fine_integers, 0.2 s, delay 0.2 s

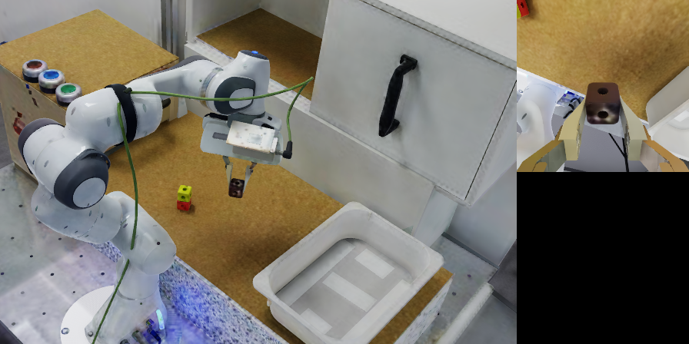R 267 -81 188, -23 -13 -96, 51 -86 0, 35. Camera -634 -852 1275, 59 47 -66, 67 -74 7
26732,-8067,18829,29371,8126,-3927,3492

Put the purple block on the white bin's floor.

27248,-13308,19128,29369,8168,-3922,0
